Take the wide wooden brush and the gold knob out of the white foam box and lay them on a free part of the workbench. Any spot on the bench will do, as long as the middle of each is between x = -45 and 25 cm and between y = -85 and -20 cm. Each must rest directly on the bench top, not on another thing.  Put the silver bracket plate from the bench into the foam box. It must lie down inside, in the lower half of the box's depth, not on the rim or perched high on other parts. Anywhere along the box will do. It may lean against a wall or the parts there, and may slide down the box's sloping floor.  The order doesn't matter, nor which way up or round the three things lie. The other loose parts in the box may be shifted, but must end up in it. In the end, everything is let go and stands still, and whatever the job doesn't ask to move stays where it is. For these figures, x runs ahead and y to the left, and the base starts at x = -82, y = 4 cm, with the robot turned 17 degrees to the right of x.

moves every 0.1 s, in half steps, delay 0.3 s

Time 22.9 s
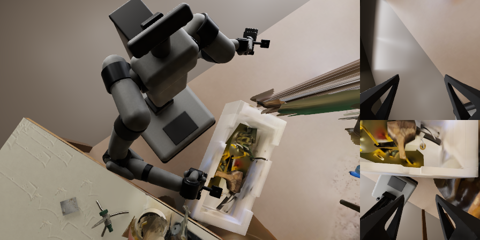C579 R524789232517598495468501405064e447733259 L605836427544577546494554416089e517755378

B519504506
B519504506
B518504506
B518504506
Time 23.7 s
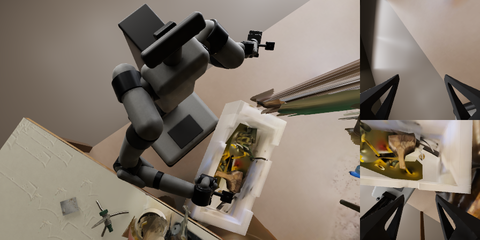C579 R534789227517598496470501404064e457733252 L611836424543577547496554416089e524755373

B519504506
B519504505
B519504505
B519504506
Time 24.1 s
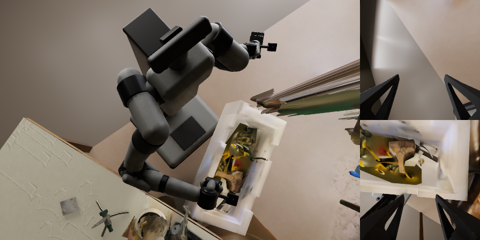C579 R539789224517598496472501404064e461733248 L613836423542577548497554416089e527755370

B519504506
B519504506
B519504506
B519504506
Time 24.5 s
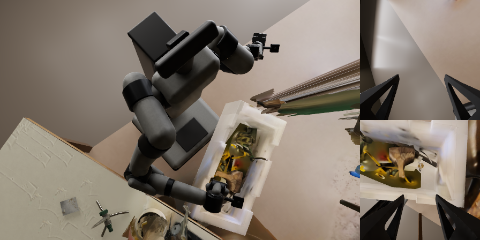C579 R544789222517598496473501404064e466733245 L616836421542577548498554416089e531755367

B519504505
B518503505
B514502504
B509501502
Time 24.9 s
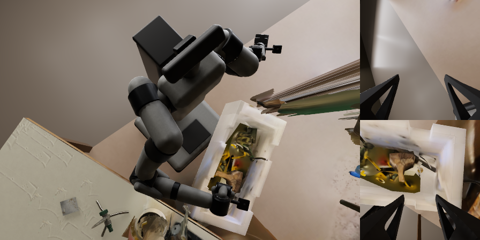C579 R550789219517598496474501403064e471733242 L619836419541577549499554416089e534755365

hold
hold
hold
hold
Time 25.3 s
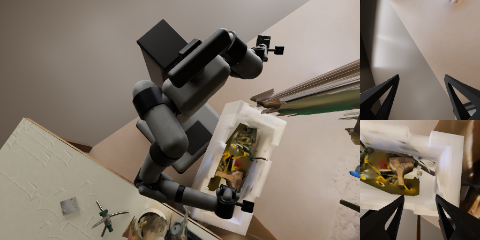C579 R554789218517598496475501403064e475733239 L622836418541577549500554416089e537755363

R507512513
R512528525
R523556549501500501494
R527580564503500503494
R533588575504500501494
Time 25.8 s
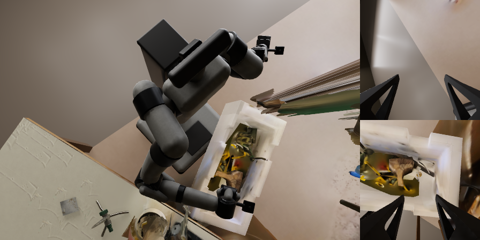C579 R555789218517598495475500403064e476734240 L622836418541577549500554416089e537755362

R535586574
R516576567503504506495e527546567
R495564564503506511500e521546574
R486554547506508511500
